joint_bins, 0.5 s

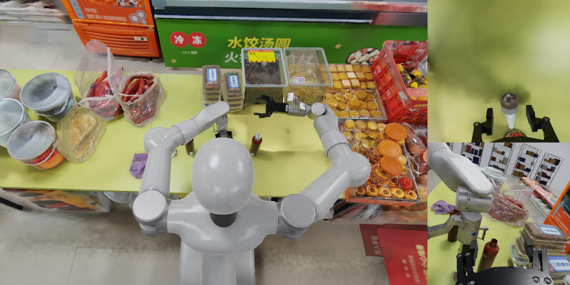R joints 83 49 -105 -55 90 -37 73, 536 -161 309, 13 99 -6, 93 -10 34, 69. L joints -79 1 102 -47 10 -33 -63, 501 -20 40, 2 -13 -99, -17 98 -13, 49. Camera -186 31 1258, 48 1 -88, 3 -100 1

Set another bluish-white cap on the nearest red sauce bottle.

128 128 128 128 128 128 128 255 132 125 130 134 131 126 132 173
